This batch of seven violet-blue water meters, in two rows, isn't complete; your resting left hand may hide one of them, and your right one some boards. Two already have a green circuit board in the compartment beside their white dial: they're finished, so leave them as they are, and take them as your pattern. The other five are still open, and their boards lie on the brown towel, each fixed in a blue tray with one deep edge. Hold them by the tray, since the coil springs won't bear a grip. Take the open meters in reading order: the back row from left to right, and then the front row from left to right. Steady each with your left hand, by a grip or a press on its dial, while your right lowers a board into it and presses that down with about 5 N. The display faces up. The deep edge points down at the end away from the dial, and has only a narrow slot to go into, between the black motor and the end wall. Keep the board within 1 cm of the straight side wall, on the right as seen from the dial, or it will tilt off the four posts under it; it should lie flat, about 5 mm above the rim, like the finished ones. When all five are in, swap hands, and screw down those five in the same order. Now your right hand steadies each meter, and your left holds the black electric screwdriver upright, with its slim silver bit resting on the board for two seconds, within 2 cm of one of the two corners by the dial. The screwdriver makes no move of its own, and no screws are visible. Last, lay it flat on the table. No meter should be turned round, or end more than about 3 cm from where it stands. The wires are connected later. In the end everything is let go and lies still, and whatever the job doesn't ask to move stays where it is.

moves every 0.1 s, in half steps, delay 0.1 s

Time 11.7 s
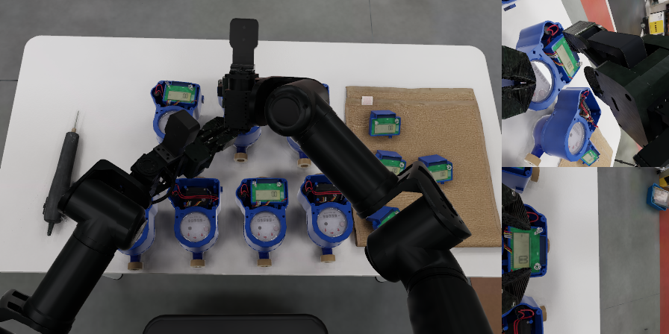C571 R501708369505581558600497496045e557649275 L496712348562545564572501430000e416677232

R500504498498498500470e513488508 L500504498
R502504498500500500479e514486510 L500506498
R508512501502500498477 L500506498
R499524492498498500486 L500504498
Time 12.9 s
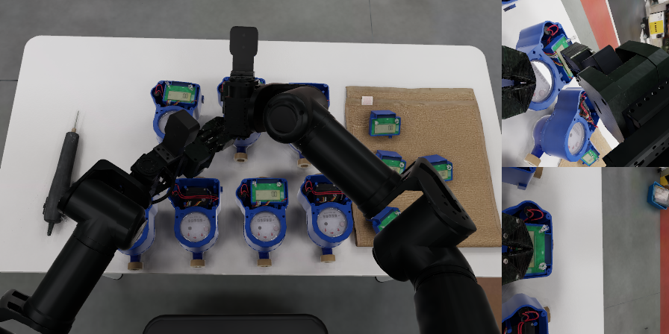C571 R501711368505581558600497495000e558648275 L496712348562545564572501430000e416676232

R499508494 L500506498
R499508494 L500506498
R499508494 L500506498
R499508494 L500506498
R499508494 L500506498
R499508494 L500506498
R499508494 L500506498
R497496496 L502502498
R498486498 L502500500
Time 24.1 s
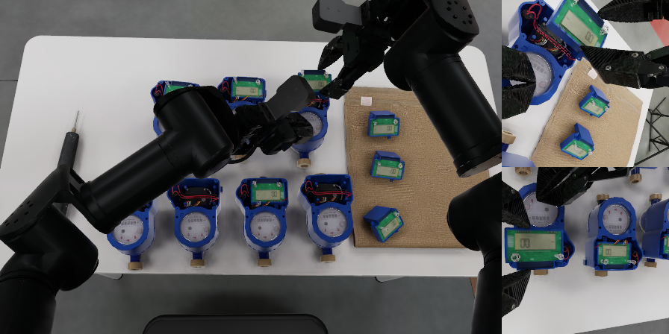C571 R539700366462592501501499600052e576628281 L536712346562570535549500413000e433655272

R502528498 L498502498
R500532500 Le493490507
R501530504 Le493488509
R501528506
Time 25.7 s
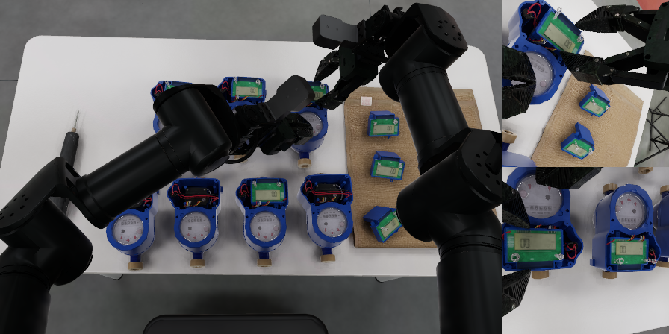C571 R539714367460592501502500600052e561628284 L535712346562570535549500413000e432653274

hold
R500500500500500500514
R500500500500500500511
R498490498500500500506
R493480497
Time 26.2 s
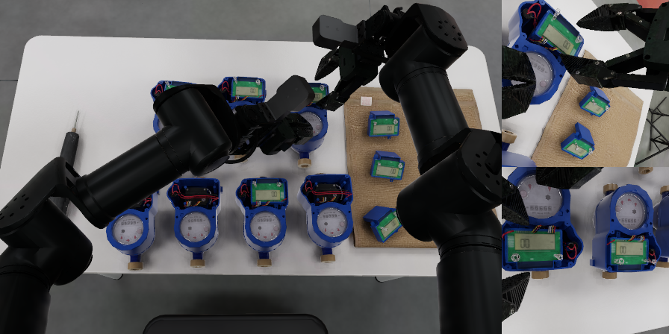C571 R539714367460592501502500600061e562629284 L535712346562570535549500413000e432653274

R481468497502500500483
R474462492502500500483e589520475
R473474486502498502468e558514482
R476486492502498502476
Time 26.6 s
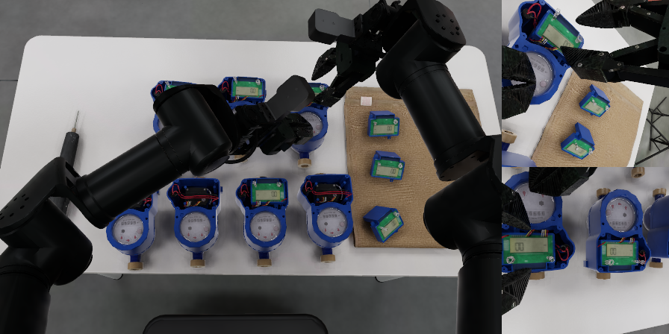C571 R536709366461592501502500600046e571630282 L535712346562570535549500413000e432653274

R491500495500500500468
R493504497500500500478
R498514498500500500477
R502522498500500500486
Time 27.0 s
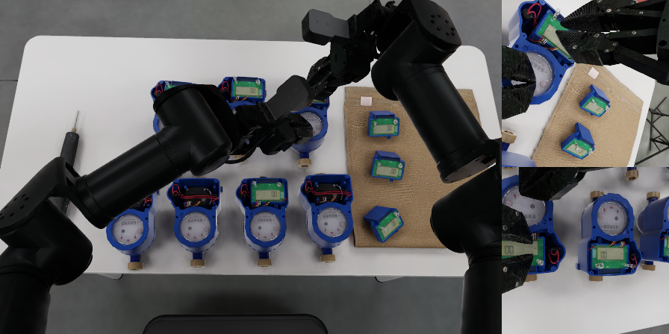C571 R533709365460592501501499600007e573631281 L535712346562570535549500413000e432653274

R506522499500500500494
R508516499
R504508499
R504506499
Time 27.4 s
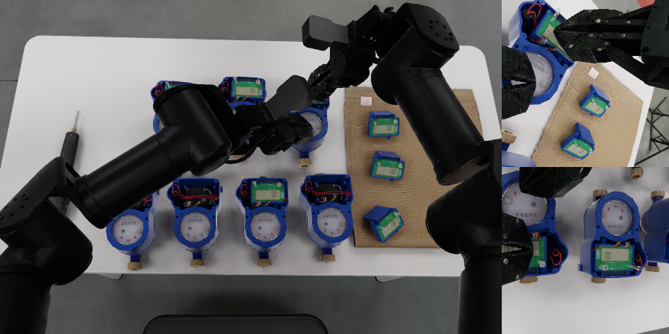C571 R534711365460592501501499600000e572632281 L535712346562570535549500413000e432653274

R504504499
R504504499
R504504499
R504504499
R504504499
R504504499
R504504499
R504504499
R504504499
R504504499
R504504499
R504504499 L498504500
R504504499 L498506500
R504504499 L498506498
R502504498 L498506498
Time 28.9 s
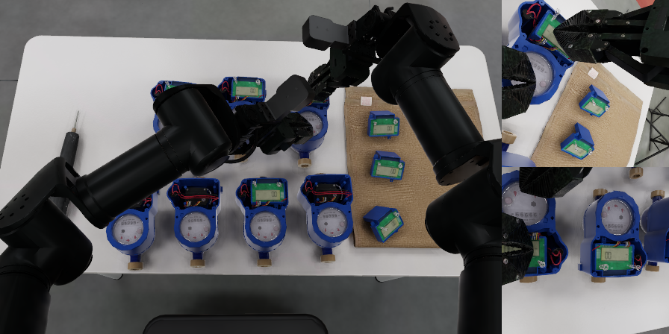C571 R534711365460592501501499600000e572632281 L535712346562570535549500413000e432653274

R502504498 L498506498
R502504498 L498506498
R502504498 L498506498
R502504498 L498506498
R502504498 L496506499
R502504498 L498506498
R502504498 L498506498
R502504498 L498506498
R502504498 L498506498
R502504498 L498506498
R502504498 L498506498
R500496498 L498494498
R498488498 L500482500
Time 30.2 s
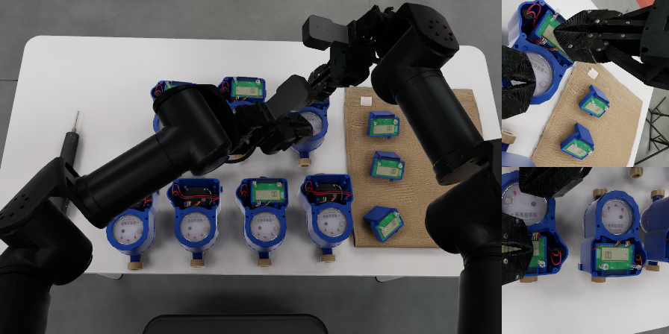C571 R534711365460592501501499600000e572632281 L535712346562570535549500413000e432653274

R504478497500500500514 L487468492
R508468497502500500506 L475454486
R522476488507500503508 L450450470
R531486477511500504500 L429456451503504495500
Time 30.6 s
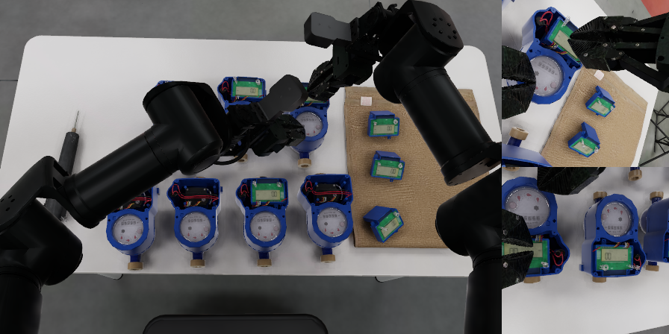C571 R536707364460592503502497600006e580633277 L528708342560572534549500413000e423652271

R554498459515500506515 L409470438501504496500
R561494450519498507514 L404476431501504496500
R574496441519500507525 L397482428501504496500
R575496439521498507519 L399482425503506495500
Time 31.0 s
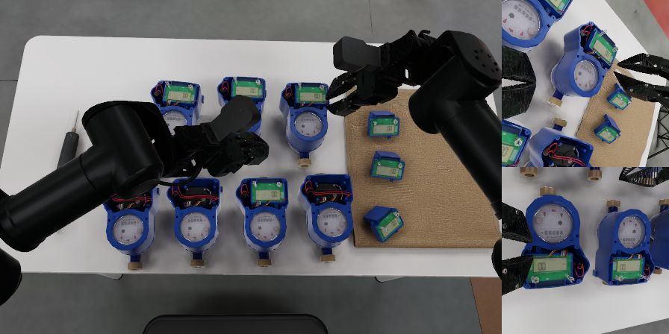C571 R546707357457589513503487599020e597635266 L508707330561572533548500412000e405651263

R579498435523498506526 L399482425503506495500
R584502434523500506519 L399484425501504496500
R584510430523500506523 L399484425501504496500
R588516429525500506516 L399486425501504496500
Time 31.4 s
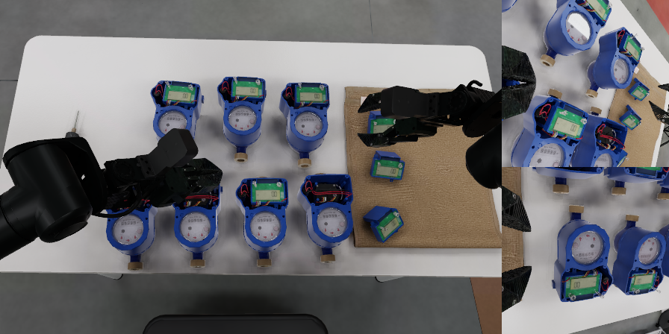C571 R564708344452582531504467594050e616632244 L482706313562572531545500411000e380640243

R588526429525498506516 L397488426
R588532429523500506510 L395488426500504498500
R584542434521502505508 L395490426
R580548434519500505500 L395492428502502498500
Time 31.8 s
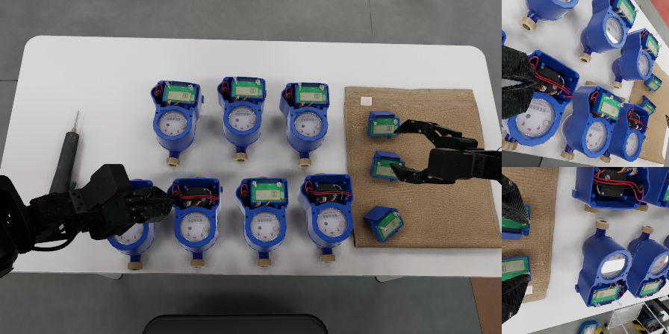C571 R579712333448573544506451587065e624626229 L462705301563572530542500409000e368622227

R564544445515500504500 L410494434499502496500
R556540456511502502500 L420496444
R532524473509500503500e498516488 L446494466500500498500
R521518482e496516490 L469494481e504460497
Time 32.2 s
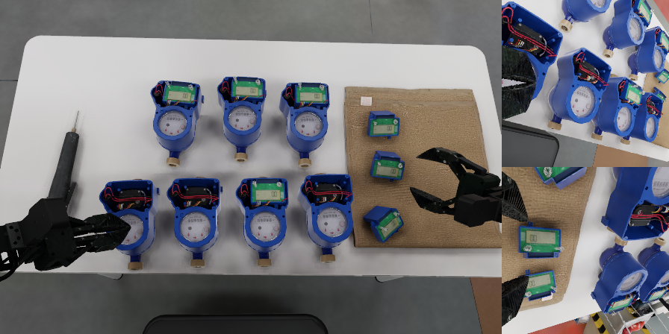C571 R591721322447566552507442581068e626625224 L442706287564572527540500408000e365601218

R506502497 L493490497e503478504
R503496504 L501490506
R499494504 L508486511503498495500
R496494503 L508484513503498495500
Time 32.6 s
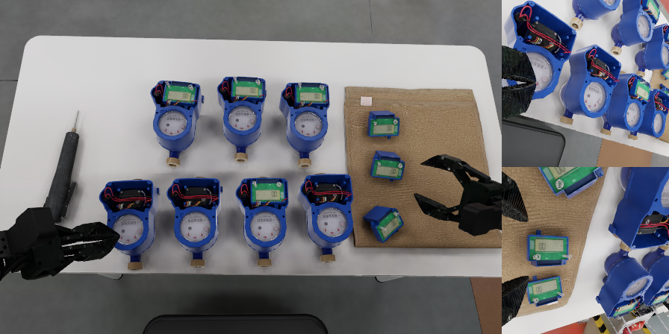C571 R593721321446566553508442581068e625626223 L440706285564572527539500408000e366597218

R496494503 L508486513
R497494505 L506490509
R501496504 L505494505
L504496501
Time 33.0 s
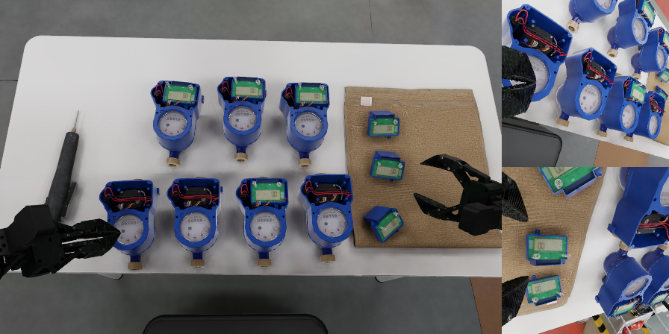C571 R592721322446566553508441581068e625626223 L441705286564571528540500408000e366597218

hold
hold
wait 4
R495508505502500502500
R491514510
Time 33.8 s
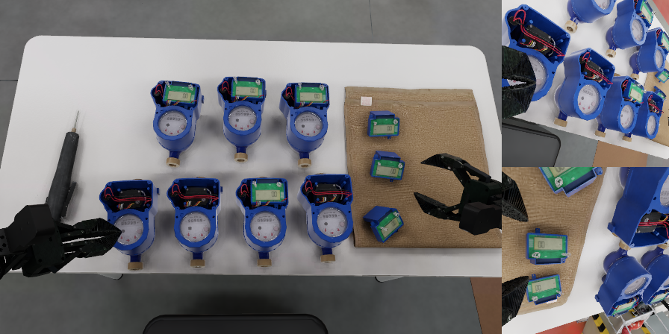C571 R592721322446565553508441580068e624629224 L441705286565571528540500408000e366597217

R481532521503498504500
R475546532503496506500
R471546535
R477536532
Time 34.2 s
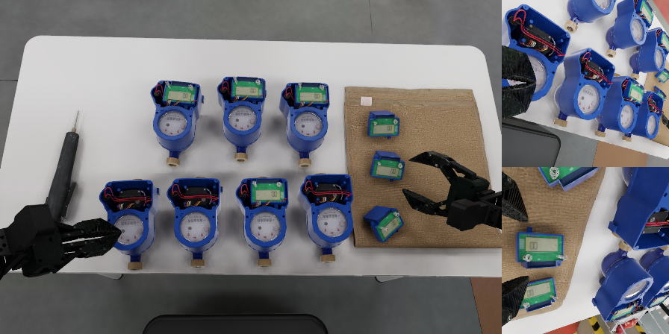C571 R588728327443563553508440580068e621636228 L441705286565571528540500408000e366597217

R481524521
R484520513
R495512507
R498506500
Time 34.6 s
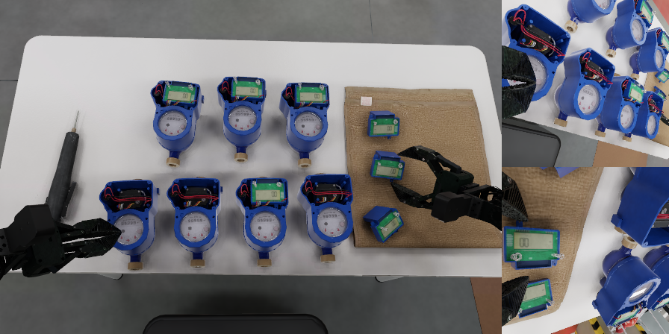C571 R584732331443562554509440579068e617642232 L441705286565571528540500408000e366597217

R502504498
R501504496
R501504496
R501504496
R502504498
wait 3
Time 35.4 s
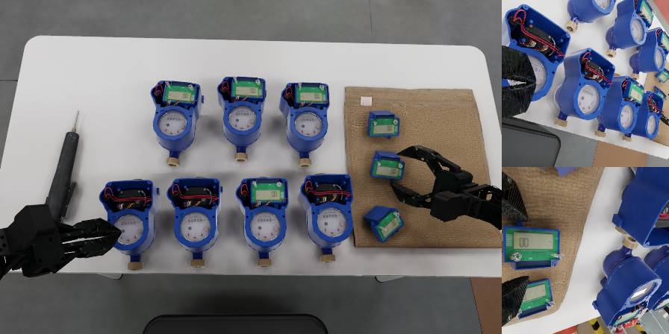C571 R584732331443562554508440579068e616642232 L441705286565571528540500408000e366597217

hold
R500502498500500500475
R500500498500500500475
R500500500500500500479
R499504496498500500491
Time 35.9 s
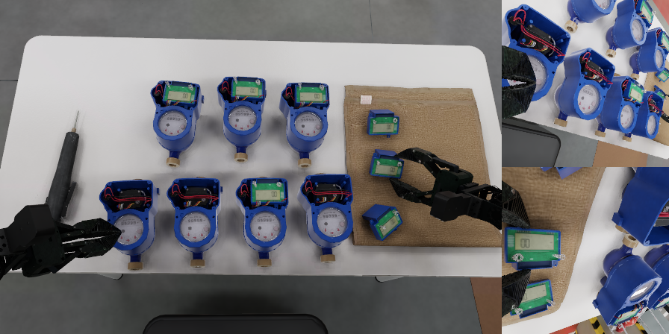C571 R584732331443562554509439579052e616642232 L441705286565571528540500408000e366597217

R499502496498500500491
R500502498500500500491
R501490496
R501476494
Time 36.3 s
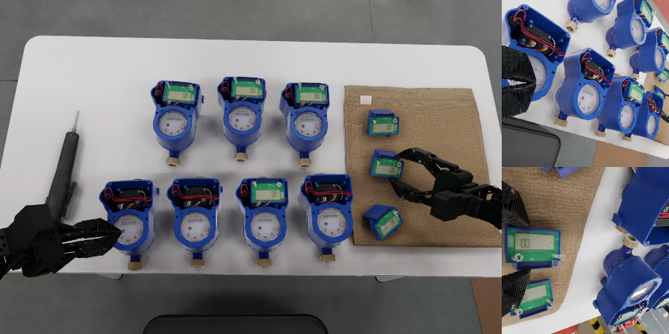C571 R584732331443562554509440579053e617641232 L441705286565571528540500408000e366597217

R491446493496498501490
R476416500496498501490
R450388502494498501490
R426378496492496503490
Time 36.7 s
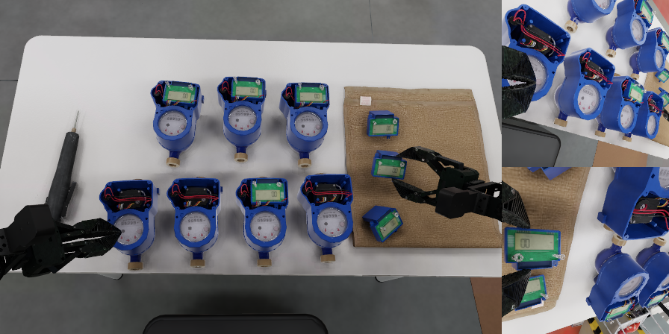C571 R581721328444567549508445583052e623631227 L441705286565571528540500408000e366597217

R403378491490494504490
R397388492488494502490
R379408491488492504490
R369426491490494504490
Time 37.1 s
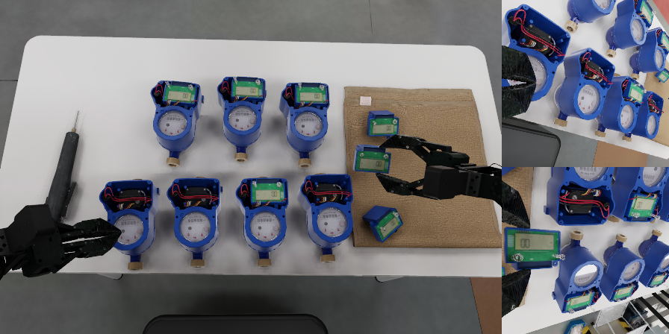C571 R562702325442571540505455589052e626622226 L441705286565571528540500408000e366597217

R358454489490494504490
R352468488490494504490
R352478486488494504490e459584547
R349480484489494506490e446590555
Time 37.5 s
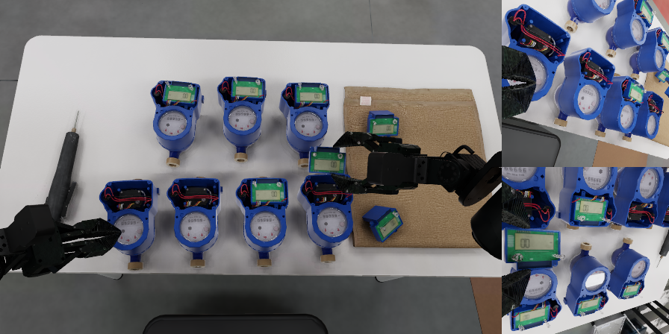C571 R539699322442575532503463593052e622628232 L441705286565571528540500408000e366597217

R352480486491496506490
R354482485490494504490
R351484484488492504490
R353486483488494504490
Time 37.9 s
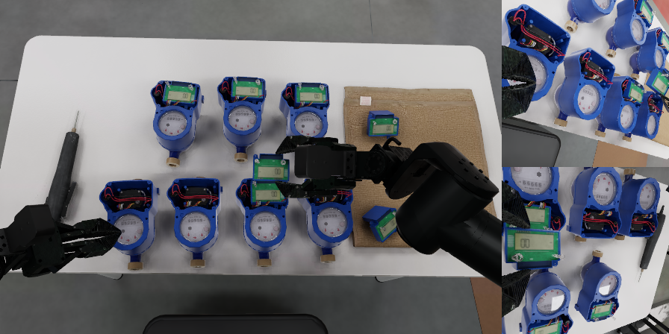C571 R511698317440577522501473596052e609644244 L441705286565571528540500408000e366597217

R356486485488496504490
R357488483487494504490
R360490484488494502490
R360490484488496502490e375522557
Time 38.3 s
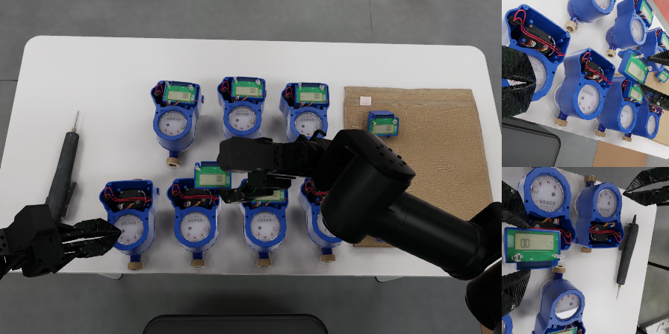C571 R483698313439578512499483599052e589652259 L441705286565571528540500408000e366597218

R359490482488496502490e372516547 L502510502
R361492482486496502490 L505520503
R380500487488496502490 L505538503
R397508490490496502490 L505548503
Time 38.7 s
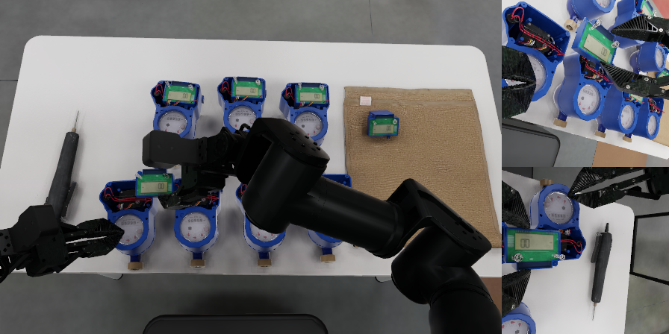C571 R456698309438578503496493600052e565655268 L443707287565570528540500408000e365600218

R432510495492498501490 L498540498
R457506497 L491526497
R483500505 L492512499
R490494504e499492508 L496508499
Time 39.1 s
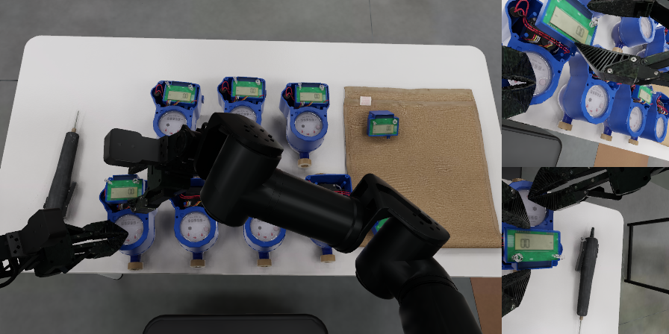C571 R444701307438578498494498600052e553655270 L443712287565570528540500408000e365605219

R497492505e503490508 L495508497
R499492508 L495508497
R501494506 L495508497
R499494506 L495508497
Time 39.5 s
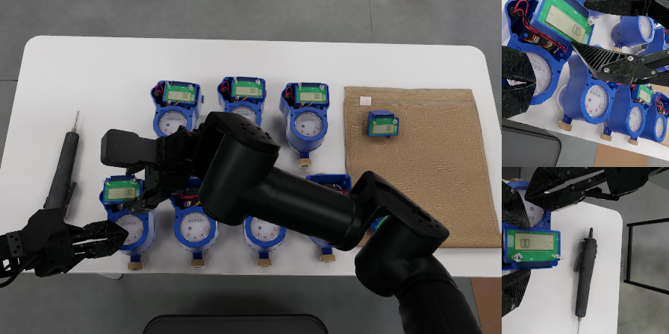C571 R443700307438578498494498600052e552654271 L443713287565570529540500408000e365605219

R499494504 L495508497
R499496504 L495506497
L495506497
L495508497
L495508497
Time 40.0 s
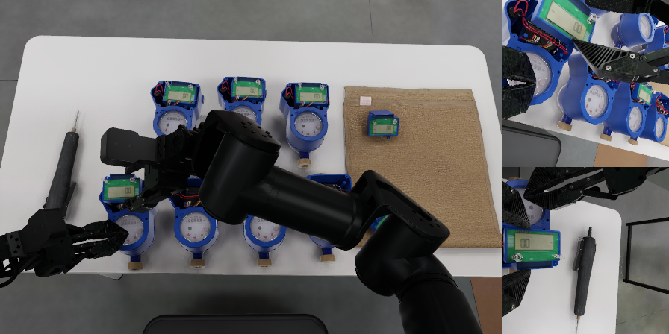C571 R443700308437578499494497600052e553654271 L443712287565570529540500408000e365605219

L495506497
L495506497
R506506499 L495508497
R512514496498500500490 L495508497
R509522494 L493506497
R503526495 L493506497
R500528502 L495508497
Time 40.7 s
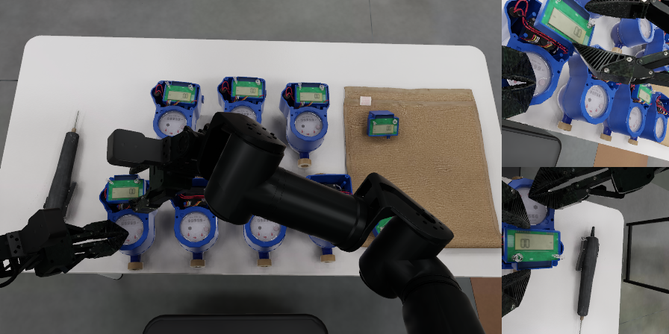C571 R444702308437578498495498600052e554655270 L443712287565570529540500408000e365605219

R501528506e503492508 L495508497
R499528506e503490508 L495506497
R503526508 L495506497
R502532502 L495508497
